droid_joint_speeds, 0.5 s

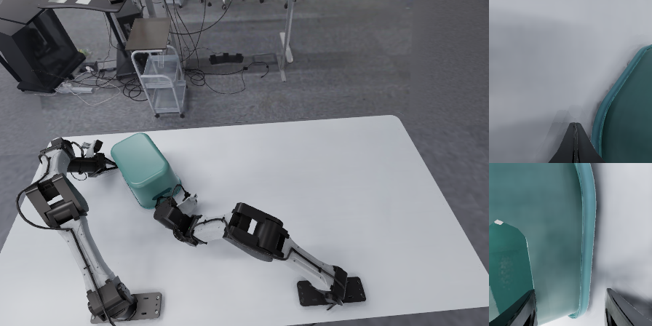R joints 65 141 92 21 26 104, 328 230 30, 72 53 -44, -35 -26 -90, 48. L joints 28 154 133 -64 45 19, 521 452 19, 39 -59 -70, -3 -77 63, 0. Camera -93 -49 889, 56 -3 -83, -7 -100 -1

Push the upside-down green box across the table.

[-0.02, 0.14, 0.25, -0.08, -0.01, -0.10, 0.51, -0.02, 0.01, -0.15, 0.03, -0.05, -0.03, 1.00]
